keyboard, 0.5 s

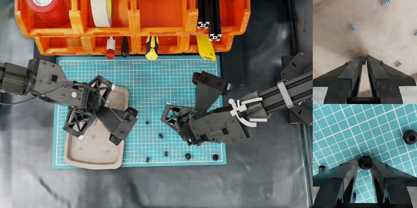R 114 783 103, 9 97 22, 93 0 -36, 14. L -138 784 125, -1 100 0, -51 0 -86, 2. Camera 800, 3 98 18, 100 -3 0

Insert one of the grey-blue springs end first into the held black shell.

R> r26 k1 q9 l2 x14 L> d2 r34 s1 k1 q2 l11 x2
